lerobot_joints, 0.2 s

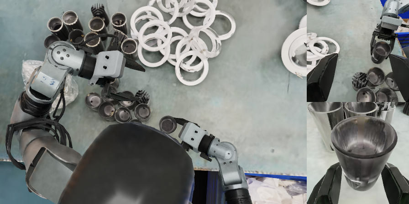R joints -14 -33 29 -3 10 -5 54, 179 -9 41, 8 92 -38, 100 -9 -1, 43. L joints -25 53 17 -37 -29 58 -77, 223 98 203, 17 -86 -48, -98 -20 0, 65. Camera 95 4 734, 19 8 -98, 39 -92 0
{"right_j1.pos": -13.9, "right_j2.pos": -33.1, "right_j3.pos": 29.3, "right_j4.pos": -3.2, "right_j5.pos": 9.5, "right_j6.pos": -5.3, "right_j7.pos": 53.7, "right_grip.pos": 53, "left_j1.pos": -24.8, "left_j2.pos": 53.4, "left_j3.pos": 17.1, "left_j4.pos": -37.0, "left_j5.pos": -28.9, "left_j6.pos": 57.7, "left_j7.pos": -77.3, "left_grip.pos": 80}

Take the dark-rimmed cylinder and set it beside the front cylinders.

{"right_j1.pos": -13.2, "right_j2.pos": -32.3, "right_j3.pos": 30.4, "right_j4.pos": -1.0, "right_j5.pos": 8.2, "right_j6.pos": -7.2, "right_j7.pos": 53.3, "right_grip.pos": 37, "left_j1.pos": -23.7, "left_j2.pos": 56.2, "left_j3.pos": 16.7, "left_j4.pos": -36.1, "left_j5.pos": -33.0, "left_j6.pos": 55.8, "left_j7.pos": -74.9, "left_grip.pos": 81}
